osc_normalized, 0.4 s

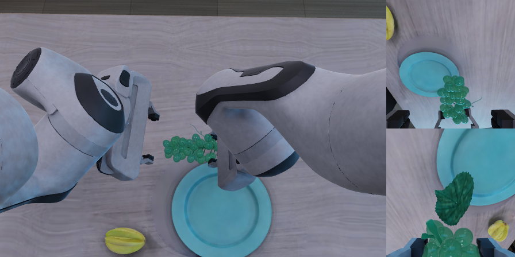R 467 -23 178, -3 54 -84, -100 0 3, 47. L 465 104 250, -2 -53 -85, 100 -7 2, 78. Camera 196 15 925, 39 1 -92, 2 -100 0

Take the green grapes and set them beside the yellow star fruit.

[0.001, 0.001, -0.002, 0.000, 0.000, 0.000, -0.11, 0.006, -0.022, -0.036, -0.017, 0.015, 0.057, -1.00]
